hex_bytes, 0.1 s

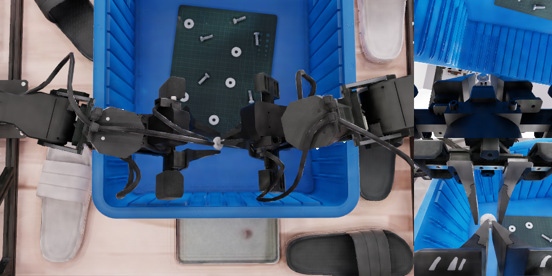R 21 634 36, -81 57 -12, -2 17 98, 3. L -4 648 33, 90 43 -8, 0 18 98, 25. Camera 861, -2 100 6, 100 2 0

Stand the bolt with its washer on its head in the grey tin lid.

800800800800800800FFF805800803800800800A5C
